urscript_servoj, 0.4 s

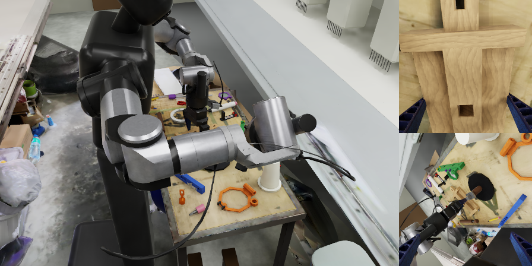R joints -27 -92 12 -94 -138 81 -53, 332 -263 297, 9 71 -70, -46 -59 -66, 103. L joints -50 54 -68 -124 57 83 -18, 227 142 13, 0 0 -100, 45 -89 0, 92. Camera 113 -981 905, 9 78 -62, 99 -12 0
servoj([-0.4716, -1.6001, 0.2139, -1.6331, -2.4105, 1.4139, -0.9211]) # right
rq_move(0) # right
servoj([-0.8733, 0.9456, -1.1841, -2.1696, 0.9978, 1.4543, -0.3076]) # left
rq_move(28) # left

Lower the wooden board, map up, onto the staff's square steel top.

servoj([-0.8743, 1.1323, -1.0272, -2.3095, 1.1923, 1.3498, -0.1822]) # left
rq_move(128) # left
